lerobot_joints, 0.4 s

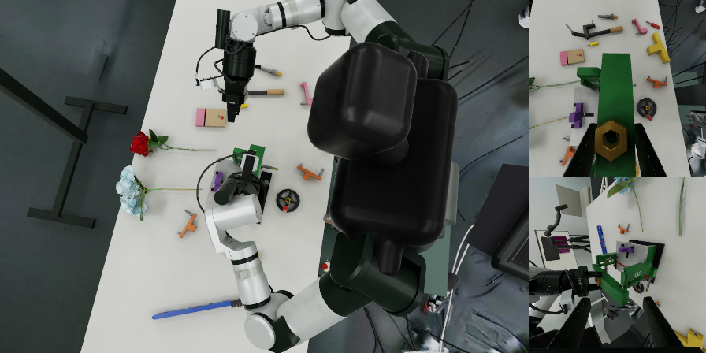R joints -47 -62 29 -90 -115 68 -77, 369 -141 298, -4 79 -61, 5 -61 -79, 69. L joints -45 44 -34 -119 65 80 119, 288 39 244, 0 -50 -86, -100 1 0, 46. Camera 198 234 1250, 5 -22 -97, -98 -22 0
{"right_j1.pos": -46.8, "right_j2.pos": -62.1, "right_j3.pos": 28.6, "right_j4.pos": -89.8, "right_j5.pos": -115.1, "right_j6.pos": 68.5, "right_j7.pos": -76.8, "right_grip.pos": 79, "left_j1.pos": -45.1, "left_j2.pos": 44.0, "left_j3.pos": -33.8, "left_j4.pos": -118.8, "left_j5.pos": 65.2, "left_j6.pos": 79.7, "left_j7.pos": 118.9, "left_grip.pos": 52}

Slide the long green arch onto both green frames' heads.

{"right_j1.pos": -46.8, "right_j2.pos": -62.1, "right_j3.pos": 28.6, "right_j4.pos": -89.8, "right_j5.pos": -115.1, "right_j6.pos": 68.5, "right_j7.pos": -76.8, "right_grip.pos": 80, "left_j1.pos": -45.3, "left_j2.pos": 43.6, "left_j3.pos": -33.9, "left_j4.pos": -117.6, "left_j5.pos": 65.2, "left_j6.pos": 79.4, "left_j7.pos": 119.7, "left_grip.pos": 0}
